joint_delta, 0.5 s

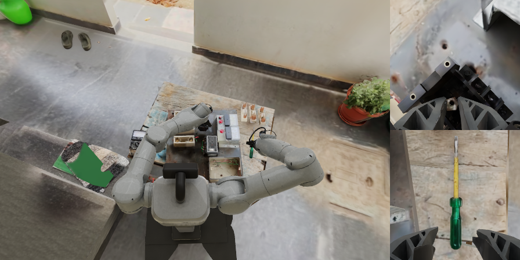R joints 72 -36 -115 -117 135 10 -16, 353 -426 133, 39 -8 -92, -21 -98 0, 40. L joints 12 -101 16 -38 -93 53 12, 563 -117 68, 34 -12 -93, -71 -68 -17, 10. Camera -183 -40 1382, 46 -1 -89, 0 -100 2

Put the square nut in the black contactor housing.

R500500500500500500500499 L498502498494501497502490
